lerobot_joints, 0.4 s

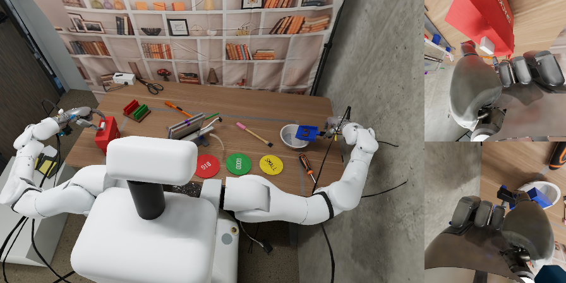R joints -48 -70 1 -61 -25 29 29, 551 -624 151, 5 -5 -100, -94 34 -6, 18, tips -61 -152 229, -58 -179 229, -31 -148 132, -10 -150 128, 9 -157 121. L joints 81 63 -27 -76 -1 -35 -30, 469 495 176, 10 -42 -90, 98 20 1, 56, tips -65 137 219, -65 207 220, -28 156 122, -8 158 118, 12 163 109. Camera -287 -155 1106, 61 7 -79, 11 -99 0
{"right_j1.pos": -48.1, "right_j2.pos": -70.5, "right_j3.pos": 0.8, "right_j4.pos": -60.8, "right_j5.pos": -24.7, "right_j6.pos": 28.8, "right_j7.pos": 28.7, "right_grip.pos": 19, "right_thumb_x.pos": -60.7, "right_thumb_y.pos": -152.4, "right_thumb_z.pos": 228.6, "right_index_x.pos": -57.9, "right_index_y.pos": -179.1, "right_index_z.pos": 229.1, "right_middle_x.pos": -30.9, "right_middle_y.pos": -147.9, "right_middle_z.pos": 132.3, "right_ring_x.pos": -9.9, "right_ring_y.pos": -149.6, "right_ring_z.pos": 128.4, "right_little_x.pos": 9.3, "right_little_y.pos": -156.7, "right_little_z.pos": 120.9, "left_j1.pos": 81.0, "left_j2.pos": 63.2, "left_j3.pos": -26.7, "left_j4.pos": -75.8, "left_j5.pos": -1.3, "left_j6.pos": -35.0, "left_j7.pos": -29.5, "left_grip.pos": 59, "left_thumb_x.pos": -65.3, "left_thumb_y.pos": 137.4, "left_thumb_z.pos": 219.3, "left_index_x.pos": -64.8, "left_index_y.pos": 206.7, "left_index_z.pos": 220.0, "left_middle_x.pos": -28.4, "left_middle_y.pos": 155.9, "left_middle_z.pos": 121.7, "left_ring_x.pos": -7.9, "left_ring_y.pos": 158.4, "left_ring_z.pos": 118.0, "left_little_x.pos": 12.2, "left_little_y.pos": 163.0, "left_little_z.pos": 108.7}

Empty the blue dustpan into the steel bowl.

{"right_j1.pos": -49.8, "right_j2.pos": -69.8, "right_j3.pos": 1.3, "right_j4.pos": -67.9, "right_j5.pos": -32.2, "right_j6.pos": 19.6, "right_j7.pos": 29.5, "right_grip.pos": 0, "right_thumb_x.pos": -60.7, "right_thumb_y.pos": -152.3, "right_thumb_z.pos": 228.6, "right_index_x.pos": -57.9, "right_index_y.pos": -179.2, "right_index_z.pos": 229.1, "right_middle_x.pos": -30.9, "right_middle_y.pos": -147.9, "right_middle_z.pos": 132.3, "right_ring_x.pos": -9.9, "right_ring_y.pos": -149.7, "right_ring_z.pos": 128.4, "right_little_x.pos": 9.3, "right_little_y.pos": -156.7, "right_little_z.pos": 120.9, "left_j1.pos": 82.9, "left_j2.pos": 64.8, "left_j3.pos": -30.6, "left_j4.pos": -78.1, "left_j5.pos": -1.7, "left_j6.pos": -33.1, "left_j7.pos": -30.8, "left_grip.pos": 62, "left_thumb_x.pos": -65.1, "left_thumb_y.pos": 137.9, "left_thumb_z.pos": 219.3, "left_index_x.pos": -64.6, "left_index_y.pos": 206.1, "left_index_z.pos": 220.0, "left_middle_x.pos": -28.4, "left_middle_y.pos": 155.9, "left_middle_z.pos": 121.6, "left_ring_x.pos": -7.9, "left_ring_y.pos": 158.4, "left_ring_z.pos": 118.0, "left_little_x.pos": 12.2, "left_little_y.pos": 163.0, "left_little_z.pos": 108.7}
